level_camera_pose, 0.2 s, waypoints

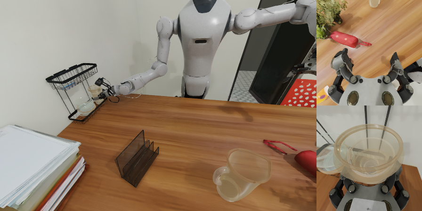R -498 489 834, -97 23 -2, -2 0 100, 97. L 578 263 458, -45 79 -42, -68 0 73, 113. Camera 565, -2 58 81, 100 4 0
R376622458403523498498500600097 L644566365455579458432500573113

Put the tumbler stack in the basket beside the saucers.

R376623458403524498499500600056 L644566365455579458432500573114
